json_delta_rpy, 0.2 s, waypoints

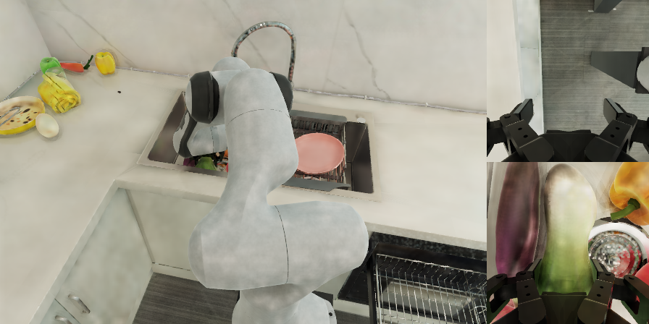R 321 -844 37, 13 -7 -99, -97 -23 -11, 57. L 329 249 542, -1 -1 -100, -100 -2 1, 85. Camera 4 -4 1006, 13 -67 -73, -98 -20 1

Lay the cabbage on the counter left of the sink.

{"right": {"position": {"x": -2.0, "y": -0.8, "z": 27.4}, "rotation": {"roll": 0.0, "pitch": -0.1, "yaw": 0.1}, "grip": 0.19}}
